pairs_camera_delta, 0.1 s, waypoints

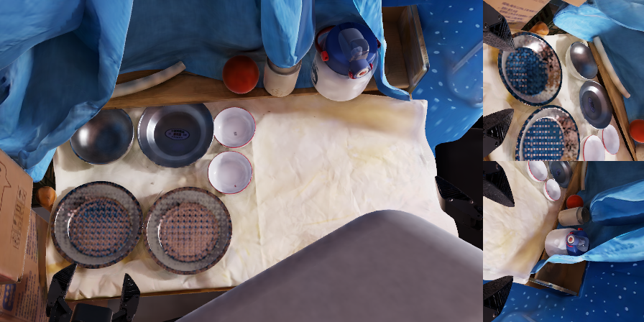R 318 -2 680, -41 -50 76, 87 -47 16, 92. L -234 182 774, -6 -55 83, 94 26 24, 78. Camera 889, 0 -30 -95

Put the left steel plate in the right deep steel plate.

L: position x=+0 y=+0 z=+2 rotation rx=-1.3 ry=-2.7 rz=+5.4 grip=-7
